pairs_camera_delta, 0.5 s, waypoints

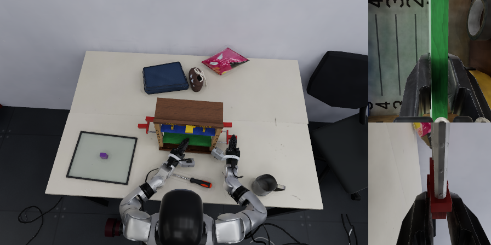R 220 69 1099, 14 -90 41, 2 -41 -91, 16. L 14 82 1084, 54 -75 37, -2 43 90, 13. Camera 1096, 2 -42 -91

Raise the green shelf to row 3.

R: position x=+17 y=-3 z=-10 rotation rx=+0.0 ry=-0.1 rz=-0.3 grip=-15 | L: position x=+1 y=-20 z=-48 rotation rx=+0.9 ry=-0.3 rz=-0.3 grip=-13
